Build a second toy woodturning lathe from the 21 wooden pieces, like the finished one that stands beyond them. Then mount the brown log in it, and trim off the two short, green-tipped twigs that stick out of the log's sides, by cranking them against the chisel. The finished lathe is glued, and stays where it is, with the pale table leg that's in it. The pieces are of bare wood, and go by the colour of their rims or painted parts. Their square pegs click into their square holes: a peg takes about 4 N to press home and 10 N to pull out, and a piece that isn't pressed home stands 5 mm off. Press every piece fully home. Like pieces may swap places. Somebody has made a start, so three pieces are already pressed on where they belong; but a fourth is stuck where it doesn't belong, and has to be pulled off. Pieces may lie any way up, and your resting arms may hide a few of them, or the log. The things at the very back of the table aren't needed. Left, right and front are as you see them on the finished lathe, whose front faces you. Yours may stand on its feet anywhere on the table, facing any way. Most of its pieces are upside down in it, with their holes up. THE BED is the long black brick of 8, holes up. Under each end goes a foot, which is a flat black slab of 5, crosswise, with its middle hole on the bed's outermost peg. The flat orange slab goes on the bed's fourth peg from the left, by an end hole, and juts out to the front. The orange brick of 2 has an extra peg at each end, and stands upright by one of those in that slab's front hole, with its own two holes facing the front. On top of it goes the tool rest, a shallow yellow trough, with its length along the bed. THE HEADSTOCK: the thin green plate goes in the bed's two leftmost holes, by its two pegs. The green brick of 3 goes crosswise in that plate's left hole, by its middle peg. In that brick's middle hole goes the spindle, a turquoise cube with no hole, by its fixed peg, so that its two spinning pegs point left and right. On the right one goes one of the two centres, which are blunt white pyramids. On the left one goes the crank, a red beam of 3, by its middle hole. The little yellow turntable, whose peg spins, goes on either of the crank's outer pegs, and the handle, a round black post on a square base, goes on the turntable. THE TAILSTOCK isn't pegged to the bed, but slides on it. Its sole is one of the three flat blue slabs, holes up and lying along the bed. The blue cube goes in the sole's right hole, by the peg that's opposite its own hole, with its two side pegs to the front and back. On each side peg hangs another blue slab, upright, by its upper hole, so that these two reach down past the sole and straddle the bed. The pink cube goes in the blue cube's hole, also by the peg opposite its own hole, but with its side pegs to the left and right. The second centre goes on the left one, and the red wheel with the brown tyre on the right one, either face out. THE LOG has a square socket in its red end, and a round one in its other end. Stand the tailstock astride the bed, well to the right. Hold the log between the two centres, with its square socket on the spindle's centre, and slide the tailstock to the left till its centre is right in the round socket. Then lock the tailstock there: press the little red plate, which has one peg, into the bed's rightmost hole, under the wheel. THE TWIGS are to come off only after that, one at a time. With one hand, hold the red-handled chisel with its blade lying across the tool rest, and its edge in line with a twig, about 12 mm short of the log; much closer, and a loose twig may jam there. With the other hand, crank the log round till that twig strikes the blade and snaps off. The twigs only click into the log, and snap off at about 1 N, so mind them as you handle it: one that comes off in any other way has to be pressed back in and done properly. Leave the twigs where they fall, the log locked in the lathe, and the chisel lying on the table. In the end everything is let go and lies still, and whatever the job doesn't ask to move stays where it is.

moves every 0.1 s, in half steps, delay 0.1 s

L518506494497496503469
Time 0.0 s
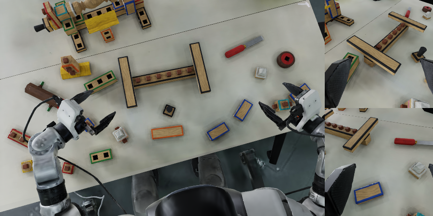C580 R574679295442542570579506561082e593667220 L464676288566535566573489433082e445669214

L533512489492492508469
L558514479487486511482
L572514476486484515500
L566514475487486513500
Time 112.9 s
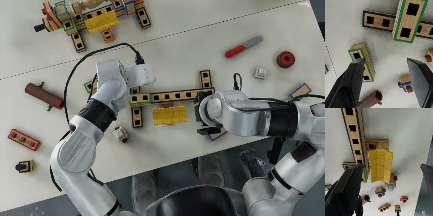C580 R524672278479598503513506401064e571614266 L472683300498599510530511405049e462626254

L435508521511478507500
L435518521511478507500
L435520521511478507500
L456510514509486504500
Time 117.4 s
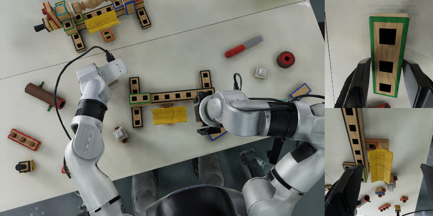C580 R524672278479598503513506401064e571614266 L454705309489597519547522415035e462643257

hold
L500490500
L500482500
L502454499503506503490
L502432499509510506490
L509434496516522512490
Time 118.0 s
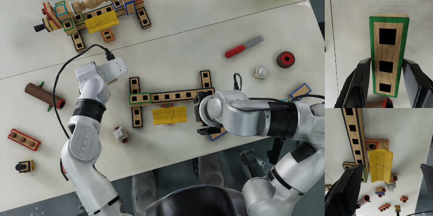C580 R524672278479598503513506401064e571614266 L454697309488597522544526414035e460638255

L518450492517532514490
L520460493519536517490
L522464495521538517490
L524466495521540517490
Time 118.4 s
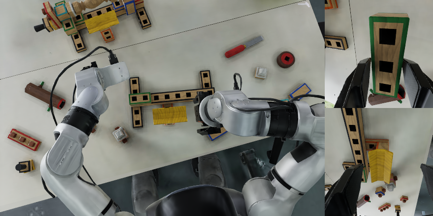C580 R524672278479598503513506401064e571614266 L456689307485592535524538411035e455630249

L521468497521542517490
L523470497519542517490
L525472498519544517490
L527474498517544516490
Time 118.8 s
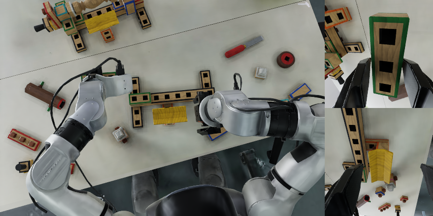C580 R524672278479598503513506401064e571614266 L459684306486586549499549413035e451626244

L525474498515544514490
L525476498515544514490
L526478496513546515490
L528480494511546515490
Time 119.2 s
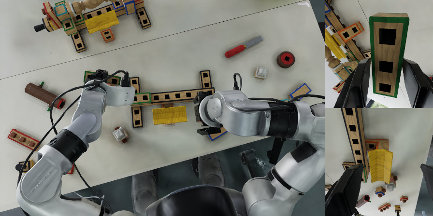C580 R524672278479598503513506401064e571614266 L461681305491582557477554419035e448624240

L528482494509548514490
L526484494507548514490
L526486494505548514490
L526486494503546513490
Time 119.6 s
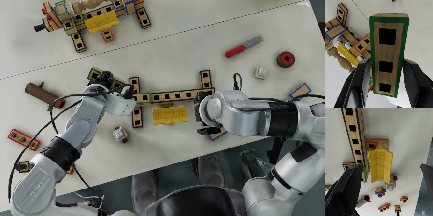C580 R524672278479598503513506401064e571614266 L465678303501579561451554431035e447623236

L524486493501546513490
L525488492499546512490
L523492491497546512490e498504500
L523494491493544511490e502504507
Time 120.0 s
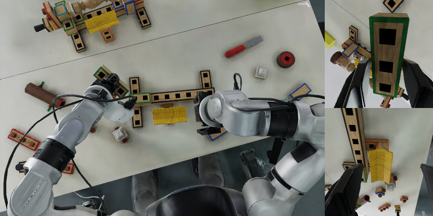C580 R524672278479598503513506401064e571614266 L469677301513580558429548449035e447622235

L525492492491544510490
L525492492487542509490
L528496488486542509490
L527498490482540508490
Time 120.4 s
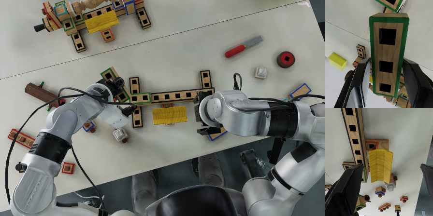C580 R524672278479598503513506401064e571614266 L473677299521586547415540466035e449622239

L526500488479540509490
L525504490475536508490
L522508487473532508490
L522520485470528507490
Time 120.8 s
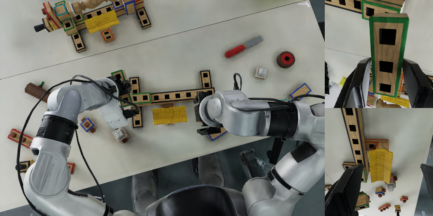C580 R524672278479598503513506401064e571614266 L477678297523592530407530481035e454622245

L518524484468522507490
L511516488477512503490
L506512493485504501490
L503512497490502500490
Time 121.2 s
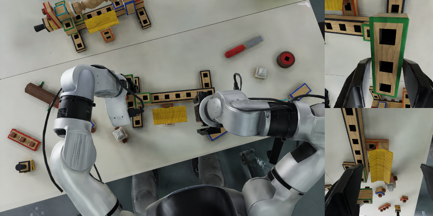C580 R524672278479598503513506401064e571614266 L479682295521597511403522488035e463626254

L507518496492504500490
L503514497494502499490
L503514497494502501490
L505514497492502500490
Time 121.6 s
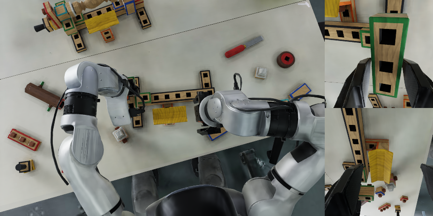C580 R524672278479598503513506401064e571614266 L481686294521598505403521490035e466629257

L504514499492502500490
L500508500
hold
L496498499
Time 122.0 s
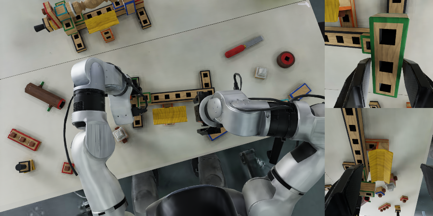C580 R524672278479598503513506401064e571614266 L481687294520598502403520490035e470633259

hold
hold
hold
hold
